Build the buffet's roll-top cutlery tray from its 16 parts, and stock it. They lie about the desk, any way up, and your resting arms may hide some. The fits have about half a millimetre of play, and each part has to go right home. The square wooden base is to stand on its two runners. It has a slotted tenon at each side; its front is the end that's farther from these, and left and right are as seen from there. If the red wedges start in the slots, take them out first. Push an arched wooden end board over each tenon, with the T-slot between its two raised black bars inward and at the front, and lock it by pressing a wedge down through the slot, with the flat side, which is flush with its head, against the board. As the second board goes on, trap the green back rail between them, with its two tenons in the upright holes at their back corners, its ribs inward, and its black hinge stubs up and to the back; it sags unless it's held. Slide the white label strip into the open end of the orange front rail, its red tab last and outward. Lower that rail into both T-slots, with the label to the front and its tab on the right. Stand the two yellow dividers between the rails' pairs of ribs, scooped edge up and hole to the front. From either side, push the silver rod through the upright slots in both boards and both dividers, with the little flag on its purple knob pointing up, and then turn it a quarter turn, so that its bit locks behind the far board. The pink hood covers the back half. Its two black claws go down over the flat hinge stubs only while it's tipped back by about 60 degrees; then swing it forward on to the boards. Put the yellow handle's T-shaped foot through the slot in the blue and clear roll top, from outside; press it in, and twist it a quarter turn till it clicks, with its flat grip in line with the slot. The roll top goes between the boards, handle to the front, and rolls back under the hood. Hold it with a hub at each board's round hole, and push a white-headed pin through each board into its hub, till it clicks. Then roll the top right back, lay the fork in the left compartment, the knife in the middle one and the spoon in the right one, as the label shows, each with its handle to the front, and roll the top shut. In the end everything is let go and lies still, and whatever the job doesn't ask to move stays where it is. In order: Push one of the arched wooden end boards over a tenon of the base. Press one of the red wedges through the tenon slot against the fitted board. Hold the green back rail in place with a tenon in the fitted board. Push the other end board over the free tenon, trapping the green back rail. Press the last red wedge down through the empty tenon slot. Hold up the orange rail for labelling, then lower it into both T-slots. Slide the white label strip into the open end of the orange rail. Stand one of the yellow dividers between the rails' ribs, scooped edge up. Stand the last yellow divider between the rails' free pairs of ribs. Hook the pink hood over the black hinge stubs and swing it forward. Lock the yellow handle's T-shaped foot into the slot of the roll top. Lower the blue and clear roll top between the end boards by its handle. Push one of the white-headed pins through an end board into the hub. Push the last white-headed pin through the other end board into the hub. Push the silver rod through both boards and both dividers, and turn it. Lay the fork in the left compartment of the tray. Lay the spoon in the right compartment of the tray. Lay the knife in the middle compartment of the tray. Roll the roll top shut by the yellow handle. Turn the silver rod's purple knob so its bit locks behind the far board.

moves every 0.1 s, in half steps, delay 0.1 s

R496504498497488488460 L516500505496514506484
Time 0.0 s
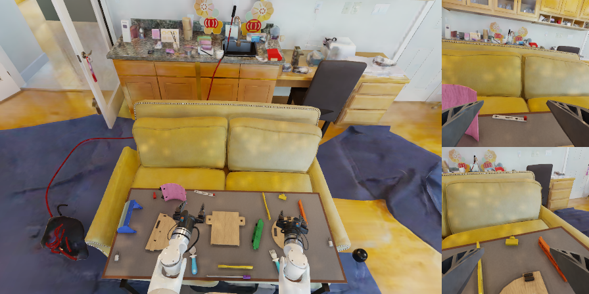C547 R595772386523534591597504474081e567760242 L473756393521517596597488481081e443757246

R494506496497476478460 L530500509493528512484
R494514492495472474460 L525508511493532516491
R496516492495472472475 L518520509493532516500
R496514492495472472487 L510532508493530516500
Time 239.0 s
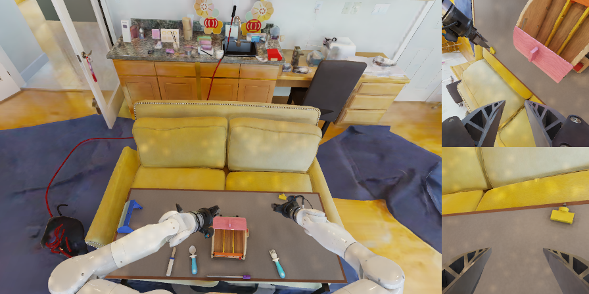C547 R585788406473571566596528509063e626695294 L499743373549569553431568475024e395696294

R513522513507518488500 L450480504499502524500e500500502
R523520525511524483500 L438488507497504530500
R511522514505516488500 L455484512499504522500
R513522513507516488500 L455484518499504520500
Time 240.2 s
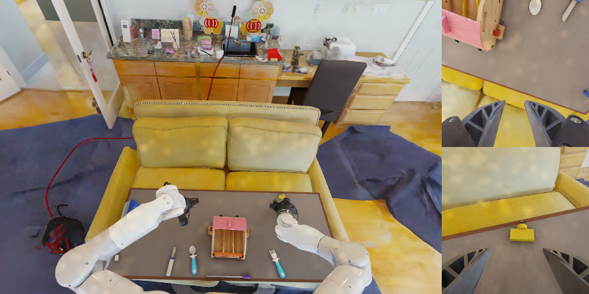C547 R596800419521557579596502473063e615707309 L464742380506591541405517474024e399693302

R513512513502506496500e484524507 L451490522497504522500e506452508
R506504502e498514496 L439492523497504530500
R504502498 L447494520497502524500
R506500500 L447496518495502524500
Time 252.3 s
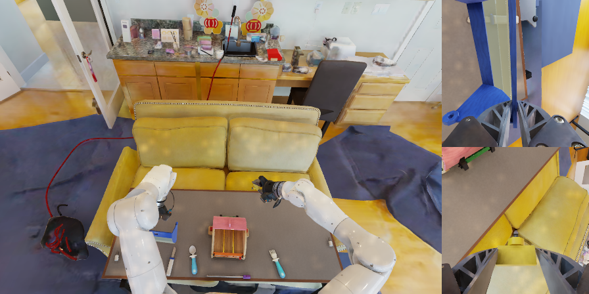C547 R552754416453570554436431534044e619683306 L422763356473585455490451414005e441654326

R500502500547428444490 L563486483503466484496e499480486
R498500498549426444490 L557484485503466486496
R498500498549424442490 L561486483501464486496
R500502498549424440490 L565486485499464484496
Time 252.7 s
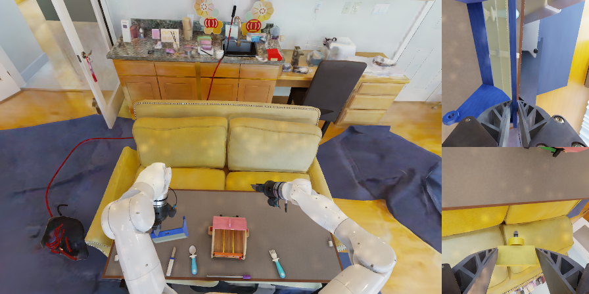C547 R552754416453570554412464470044e619683306 L436760352496588452507453412005e439651323

R500502500549424440490 L570486489499466482496
R502500500549422440490e496490502 L570484491499466482496
R502500500549424442490e496490502 L570484491499466482496
R502500502551426444490 L568486493497468482496
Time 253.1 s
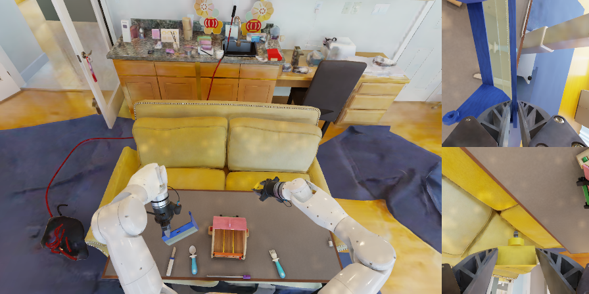C547 R552754416453570554441521422044e618680307 L449757350519586453524450417005e434650320

R502502498549426440490 L568486495495468480496
R502502498549426440490 L570484499493468480496
R500500500549424442490 L568484499493468480496
R504502502549426442490 L568484499493468478496
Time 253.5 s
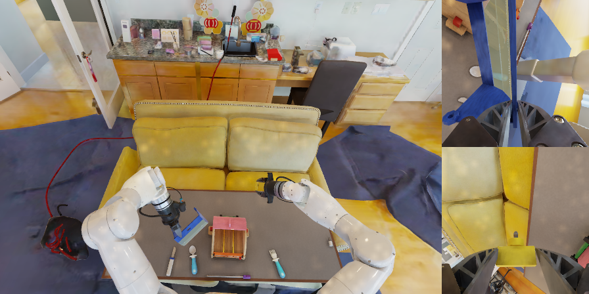C547 R552754416453570554507564423044e616676308 L463754349541581457536443426005e429650317

R504498504549428442490 L566484499491468478496
R483486481524448465490 L558484501491474480496
R464476460497472488490 L548486502491480482496
R456472454492480494490 L544488500491482484496
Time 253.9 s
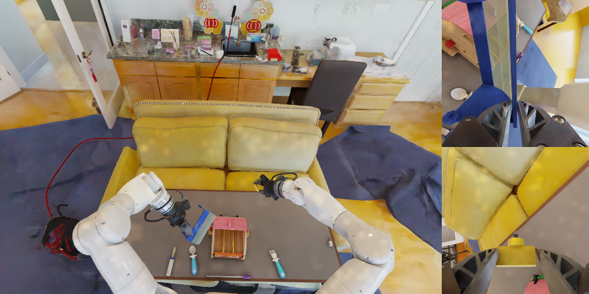C547 R550753413452572550556569454044e614672309 L476751350561571464541433438005e423652314

R454470452492480494490e478452501 L542490500491482484496e465524490
R452468450490478494490e472448503 L542490500491482482496e463528488
R462472458492480494490 L540490502493484482496
R477484473494488496490 L526492499496490490496
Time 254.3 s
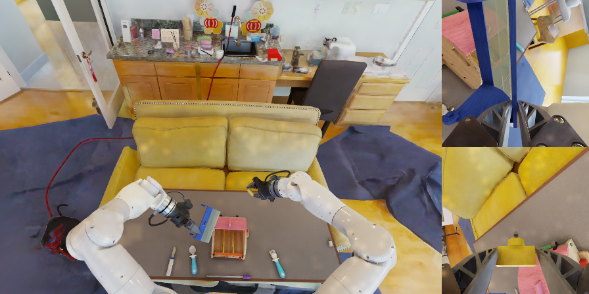C547 R541748402448577537565563458044e611664309 L484749351573561469541425448005e418656313

R479486477496492498490 L520494499494492492496
R477484477496490498490 L520492501494492490496
R477484477496490498490e478472503 L518496501496492492496
R481486485496492498490e478472503 L516496499498494494496
